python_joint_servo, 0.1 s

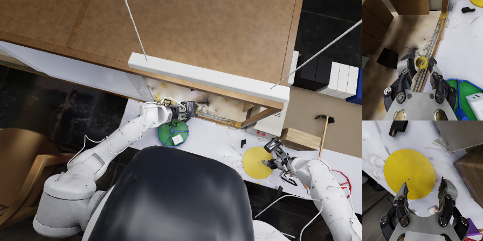R joints -49 -2 16 -94 -30 -32 26, 287 -428 21, 15 32 -93, 74 -66 -11, 80. L joints 74 -71 -55 -89 91 -33 -11, 413 -12 66, 42 -77 -48, -91 -34 -24, 31. Camera 183 0 1027, 17 4 -98, 25 -97 0
right.servo_j([-0.856, -0.041, 0.279, -1.641, -0.528, -0.551, 0.445])
right.gripper.move(0.080)
left.servo_j([1.292, -1.237, -0.957, -1.551, 1.596, -0.582, -0.195])
left.gripper.move(0.031)

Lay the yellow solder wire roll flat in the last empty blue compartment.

left.servo_j([1.377, -1.065, -1.006, -1.658, 1.564, -0.655, -0.094])
left.gripper.move(0.000)
